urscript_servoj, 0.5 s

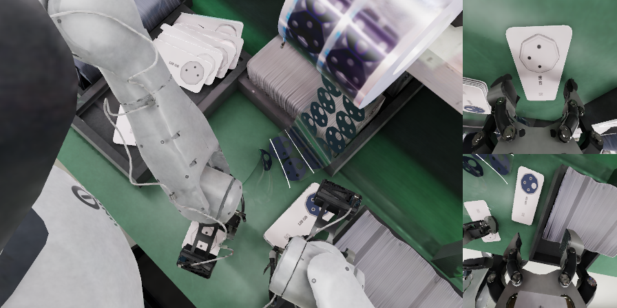R joints -15 -22 -4 -129 -17 48 57, 336 -224 144, 34 4 -94, 30 -95 7, 81. L joints -2 -97 43 -87 55 -37 -30, 259 -24 11, 0 0 -100, -39 92 0, 89. Camera 159 -178 965, 23 22 -95, 70 -71 0
servoj([-0.2666, -0.3838, -0.0626, -2.2599, -0.2969, 0.8343, 0.9994]) # right
rq_move(82) # right
servoj([-0.0279, -1.6952, 0.7491, -1.5186, 0.9684, -0.6533, -0.5208]) # left
rq_move(66) # left

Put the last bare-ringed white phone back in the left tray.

rq_move(81) # right
servoj([-0.0245, -1.6966, 0.7496, -1.5146, 0.9714, -0.6506, -0.5192]) # left
rq_move(119) # left
